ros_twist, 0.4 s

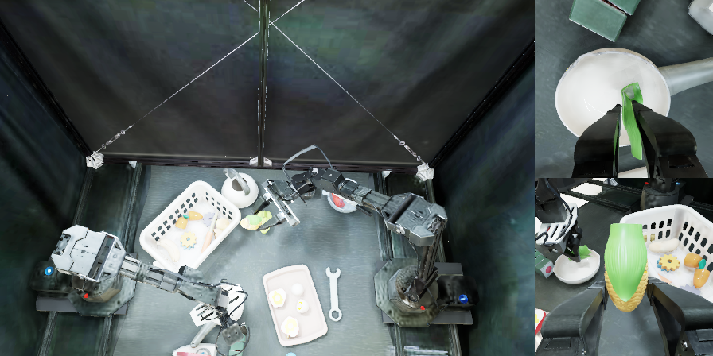R 146 9 188, -55 78 -31, 82 57 -2, 33. L -64 101 39, 0 -1 -100, -55 84 -1, 6. Camera -236 -7 1249, 44 -1 -90, 3 -100 3

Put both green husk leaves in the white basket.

right_twist: {linear: {x: 0.000, y: -0.001, z: 0.000}, angular: {x: 0.00, y: 0.00, z: 0.00}}
right_gripper: {position: 0.009}
left_twist: {linear: {x: 0.114, y: 0.047, z: 0.178}, angular: {x: -0.01, y: 0.05, z: 0.08}}
left_gripper: {position: 0.000}
